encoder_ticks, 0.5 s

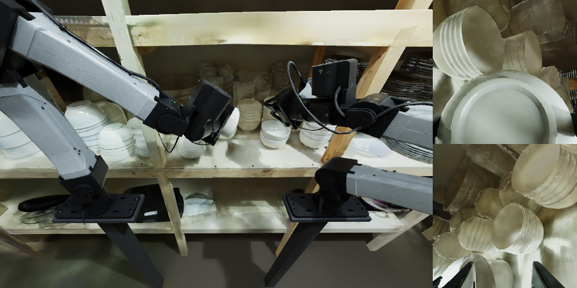R joints 37 25 23 -18 9 58, 217 -179 206, 84 43 -34, 2 -64 -77, 39. L joints -76 86 43 10 -48 -96, 215 -24 164, 86 -36 -36, 19 -44 88, 87. Camera -256 -4 427, 79 -1 -61, -1 -100 1
2469,2327,2311,1838,2151,2707,39,1188,3024,2537,2157,1498,954,87

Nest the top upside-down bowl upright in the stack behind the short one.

2520,2271,2278,1897,2102,2874,40,1156,3031,2495,2344,1497,863,60
